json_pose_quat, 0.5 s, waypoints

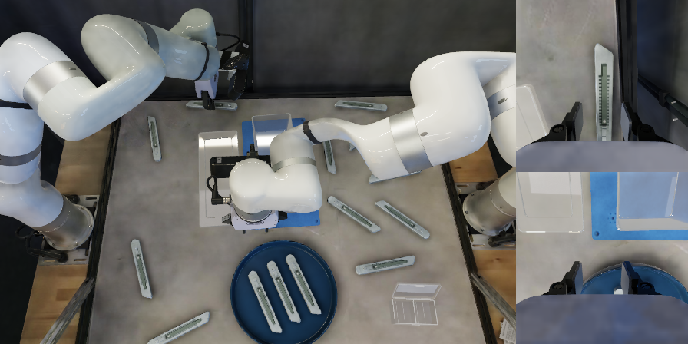R -44 65 103, 4 0 -100, 4 -100 0, 45. L 366 183 41, 0 0 -100, 99 -11 0, 46. Camera -323 60 978, 43 -1 -90, -3 -100 -1
{"right": {"position": [-0.044, 0.065, 0.103], "rotation": [0.000, -1.000, -0.020, -0.020], "gripper": 0.045}, "left": {"position": [0.366, 0.183, 0.041], "rotation": [0.002, -0.746, -0.666, 0.000], "gripper": 0.046}}

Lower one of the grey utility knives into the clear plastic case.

{"right": {"position": [0.001, -0.101, 0.080], "rotation": [-0.002, -0.954, -0.299, -0.005], "gripper": 0.044}, "left": {"position": [0.369, 0.185, 0.041], "rotation": [0.002, -0.744, -0.668, -0.001], "gripper": 0.044}}
